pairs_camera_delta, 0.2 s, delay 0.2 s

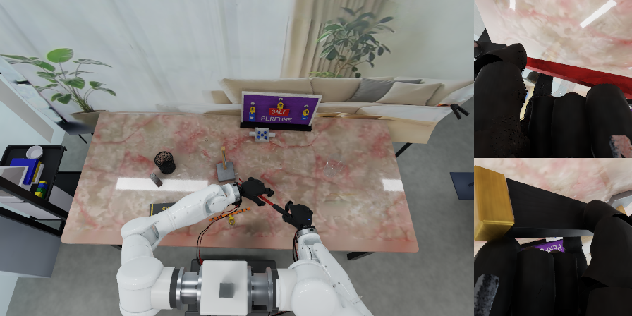R 202 230 1221, -76 -2 65, -43 77 -47, 12, tips 6 -144 185, 13 -154 178, -26 -133 97, -14 -131 88, 7 -125 77. L 126 180 1250, 56 68 47, 60 -73 34, 28, tips -45 131 193, -35 155 186, -41 124 94, -31 125 85, -12 122 85. Camera 1326, 0 -45 -89

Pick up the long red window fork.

R: position x=+0 y=+0 z=+0 rotation rx=-0.4 ry=+0.1 rz=+0.0 grip=+28 thumb thumb_x=-2 thumb_y=+3 thumb_z=+2 index index_x=-2 index_y=-5 index_z=+3 | L: position x=+1 y=+0 z=+0 rotation rx=+0.0 ry=+0.4 rz=-0.2 grip=-28 thumb thumb_x=+12 thumb_y=+10 thumb_z=-4 index index_x=+6 index_y=-12 index_z=-6
